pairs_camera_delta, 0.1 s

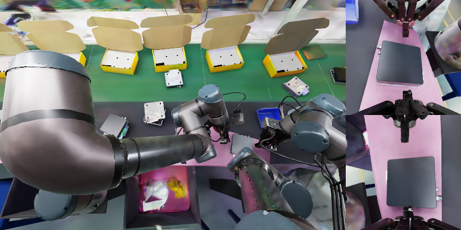R 402 142 672, -20 57 80, 25 -76 60, 0. L 260 121 691, 44 64 63, -25 76 -60, 0. Camera 750, 0 -39 -92

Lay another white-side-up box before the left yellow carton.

R: position x=-11 y=-7 z=-3 rotation rx=+0.0 ry=-0.1 rz=-0.3 grip=-1 | L: position x=-12 y=-5 z=-3 rotation rx=+0.1 ry=-0.2 rz=-0.5 grip=-1
